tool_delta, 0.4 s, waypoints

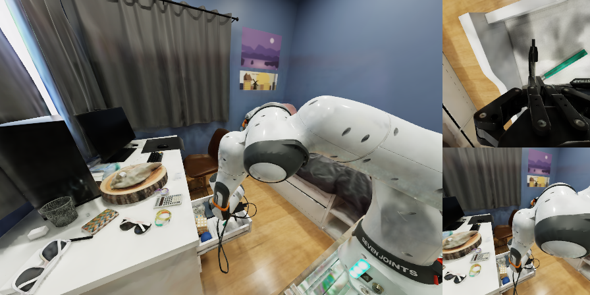R 67 702 590, 31 93 19, -94 33 -10, 7. Camera 523, -1 39 92, 100 1 0

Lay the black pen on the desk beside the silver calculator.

R448529357482502479493
